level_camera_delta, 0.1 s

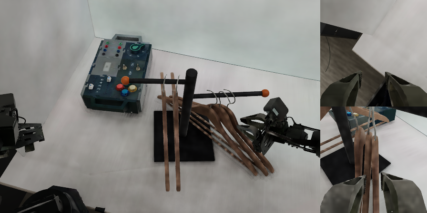R 253 678 405, -64 52 57, 66 0 75, 21. L -396 651 301, -29 95 9, 90 24 37, 39. Camera 835, 0 82 57, 100 0 0

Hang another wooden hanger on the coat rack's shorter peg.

R501499504500501501501 L500500500500500500501
